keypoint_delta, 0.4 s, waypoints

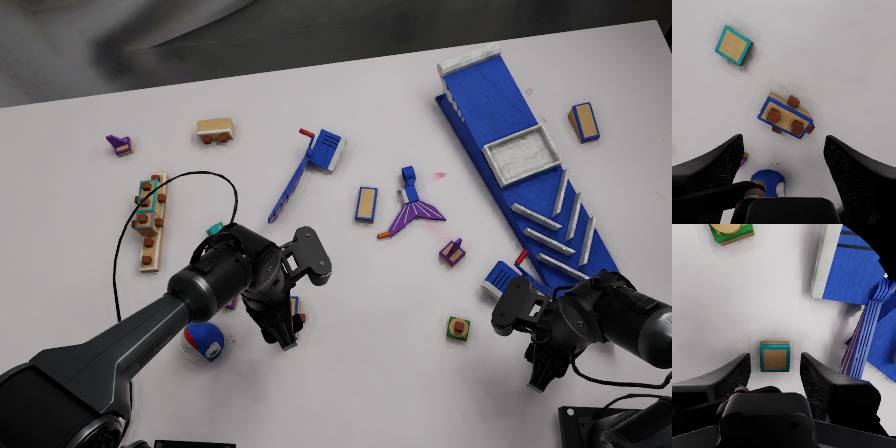R 227 806 160, -1 100 0, 55 1 84, 48. L -165 758 216, -2 100 0, 42 0 -91, 76. Camera 843, -9 91 41, 99 10 0

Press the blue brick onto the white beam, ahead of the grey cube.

R499496501497500496502500503 L501499501528500522477501475
